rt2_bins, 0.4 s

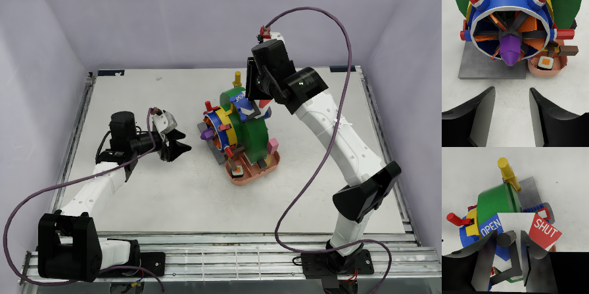R 404 -63 322, 77 20 -61, 12 -98 -17, 29. L 320 140 189, 42 -87 -27, -90 -44 0, 43. Camera -165 18 971, 51 2 -86, -1 -100 -2

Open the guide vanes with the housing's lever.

0 126 116 128 128 129 127 167 128 128 128 128 128 128 122
